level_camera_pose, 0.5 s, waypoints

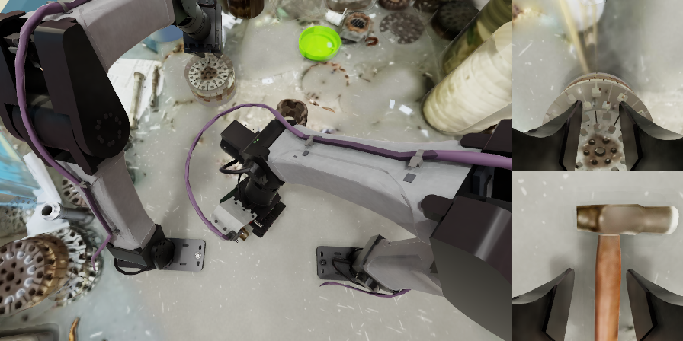R -25 524 64, -33 82 -47, -79 3 61, 55. L -140 455 480, 5 81 58, 100 0 -9, 40. Camera 546, -4 95 30, 100 4 0
R494631266467582453421503561055 L465614370505581558600500491040

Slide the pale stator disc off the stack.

R493631267465582455422501563055 L464610359505585552600499492040
